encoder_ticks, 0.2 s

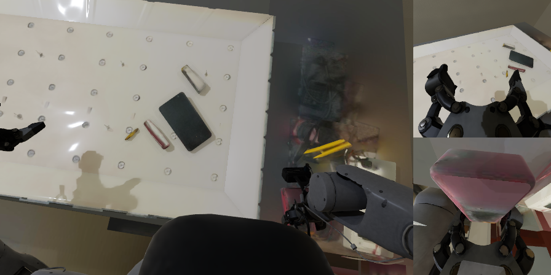R joints -114 46 112 -133 54 35 54, 211 -231 102, -25 1 -97, 21 -98 -6, 84. L joints 92 -55 -154 -121 0 -29 -80, 352 454 334, 89 -35 -27, -36 -93 2, 121. Camera 191 23 879, 27 4 -96, 15 -99 0
751,2566,3322,540,2658,2442,2667,84,3093,1425,292,676,2052,1716,1135,121

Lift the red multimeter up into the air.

775,2552,3322,536,2656,2446,2685,73,3093,1425,292,676,2052,1716,1135,121
